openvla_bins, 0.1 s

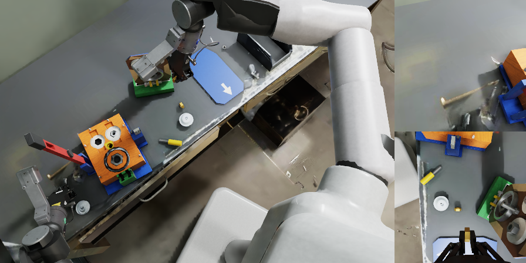R -58 -152 872, -18 40 90, -61 -76 21, 8. L -406 170 936, -24 -33 91, 93 -35 12, 6. Camera 965, 0 -32 -95

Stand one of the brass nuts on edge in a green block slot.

118 146 120 132 124 104 0 128 129 127 128 127 122 12
